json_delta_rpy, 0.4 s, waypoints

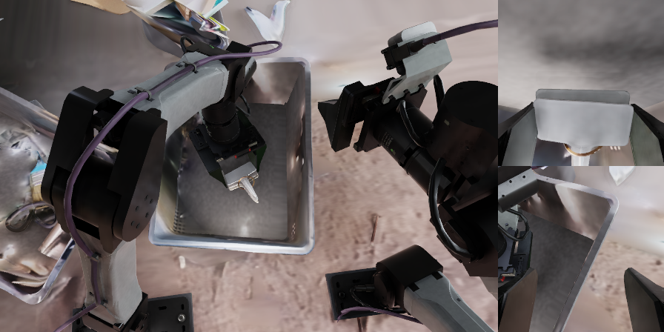R 252 -146 284, 92 31 -26, 30 -95 -8, 63. L 249 11 57, -20 -7 -98, 34 -94 0, 63. Camera -5 24 720, 37 -5 -93, -13 -99 0

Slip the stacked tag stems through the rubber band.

{"right": {"position": {"x": 0.0, "y": 0.0, "z": -0.2}, "grip": 0.74}, "left": {"position": {"x": 21.7, "y": -2.0, "z": -10.9}, "rotation": {"roll": 6.8, "pitch": -24.9, "yaw": 1.0}, "grip": 0.26}}
